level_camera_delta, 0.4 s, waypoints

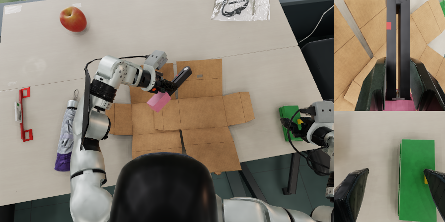R 393 601 168, -11 78 62, 99 9 6, 63. L 18 571 267, 74 66 10, 60 -59 -54, 22. Camera 671, 0 95 31, 100 0 0

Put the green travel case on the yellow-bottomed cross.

R530505494500505490501 L492500492519527513478
